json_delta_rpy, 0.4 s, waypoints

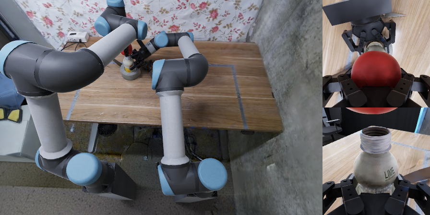R 678 181 84, -46 78 -42, 87 50 -1, 62. L 675 184 204, -1 0 -100, -95 -31 1, 63. Camera -124 -50 947, 49 1 -87, 4 -100 1

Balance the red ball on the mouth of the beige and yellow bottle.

{"right": {"position": {"x": -0.2, "y": 0.0, "z": -0.2}, "grip": 0.27}, "left": {"position": {"x": 2.0, "y": 0.2, "z": -9.3}, "rotation": {"roll": 0.0, "pitch": 0.1, "yaw": 0.0}, "grip": 0.27}}
